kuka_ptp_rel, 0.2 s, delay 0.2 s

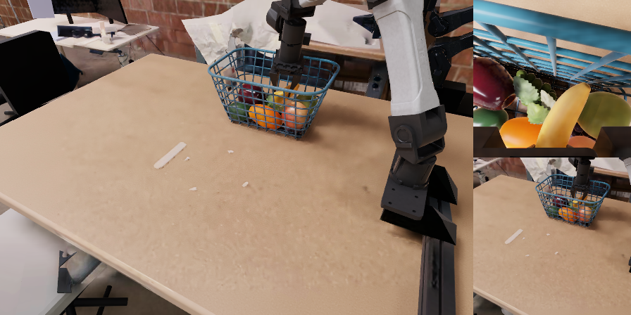R joints -32 122 91 -49 3 43, 363 -199 106, 13 -13 -98, -96 -26 -9, 35. Camera 68 552 515, 40 -66 -63, -86 -50 -2

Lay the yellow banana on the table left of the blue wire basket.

PTP_REL {A1 2.26, A2 -3.79, A3 0.52, A4 -2.38, A5 -1.60, A6 -2.24}
GRIP(0.0)
